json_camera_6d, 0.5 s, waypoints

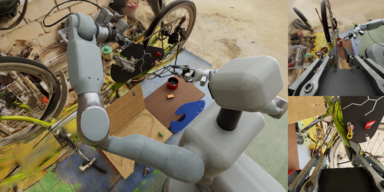R 184 -182 1255, -92 -24 31, -2 -76 -65, 42. L -60 -262 897, 54 -7 84, 62 70 -34, 27. Camera 1436, 0 -55 -84
{"right": {"position": [0.184, -0.182, 1.255], "rotation": [-0.387, 0.610, -0.691, -0.024, -0.756, -0.654], "gripper": 0.042}, "left": {"position": [-0.060, -0.262, 0.897], "rotation": [0.563, -0.708, -0.427, 0.624, 0.702, -0.342], "gripper": 0.027}}

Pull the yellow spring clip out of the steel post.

{"right": {"position": [0.167, -0.199, 1.231], "rotation": [-0.344, 0.688, -0.639, 0.049, -0.667, -0.744], "gripper": 0.042}, "left": {"position": [-0.072, -0.268, 0.916], "rotation": [0.484, -0.771, -0.413, 0.651, 0.633, -0.419], "gripper": 0.026}}
